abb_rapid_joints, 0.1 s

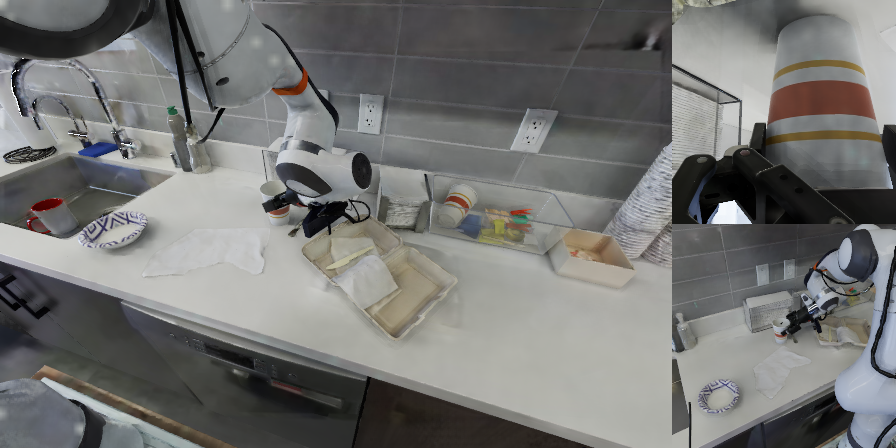R joints -29 22 11 -120 67 122 -135, 597 -14 248, 32 75 -57, -91 41 2, 79. Camera 29 -363 682, 75 23 -62, 31 -95 3
MoveAbsJ [-29.2,22.2,11.0,-120.4,66.9,122.2,-134.6], vmax, fine, tool0;
g_MoveTo 79.1;

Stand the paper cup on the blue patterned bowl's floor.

MoveAbsJ [-29.0,22.5,11.2,-120.5,68.0,123.4,-135.7], vmax, fine, tool0;
g_MoveTo 79.4;
